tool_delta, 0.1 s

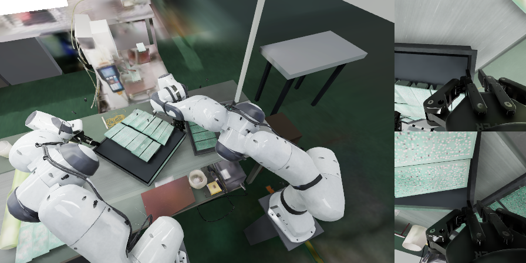R -92 890 673, 21 95 -24, 50 11 86, 17. L -586 891 565, 30 93 22, -86 16 49, 23. Camera 956, 0 81 59, 100 0 0

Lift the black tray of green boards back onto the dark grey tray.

R502499505500500500501 L501501504500500500499
